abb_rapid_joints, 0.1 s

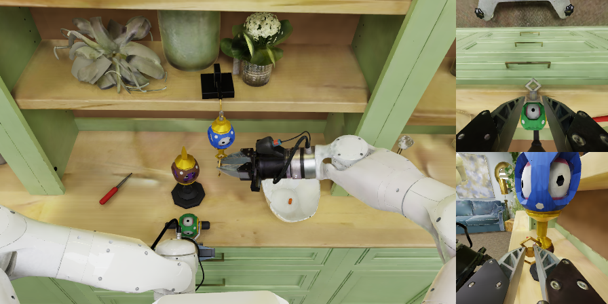R joints 4 -47 -35 -69 93 -20 54, 539 -19 217, 18 95 -25, 98 -18 0, 17. L joints 1 -54 32 -122 50 13 -68, 418 79 30, 55 0 -84, 1 100 0, 31. Camera 2 2 909, 65 -4 -76, -3 -100 2
T_ROB_R: MoveAbsJ [3.9,-47.1,-34.8,-69.0,93.3,-20.3,53.7], vmax, fine, tool0;
T_ROB_R: g_MoveTo 16.6;
T_ROB_L: MoveAbsJ [0.6,-53.9,31.6,-121.8,49.8,13.4,-68.3], vmax, fine, tool0;
T_ROB_L: g_MoveTo 30.8;

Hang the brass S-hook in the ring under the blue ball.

T_ROB_R: MoveAbsJ [3.1,-47.9,-34.6,-67.2,93.7,-20.5,54.6], vmax, fine, tool0;
T_ROB_R: g_MoveTo 0.4;
T_ROB_L: MoveAbsJ [1.2,-54.3,31.9,-120.6,50.2,13.1,-67.4], vmax, fine, tool0;
T_ROB_L: g_MoveTo 30.1;
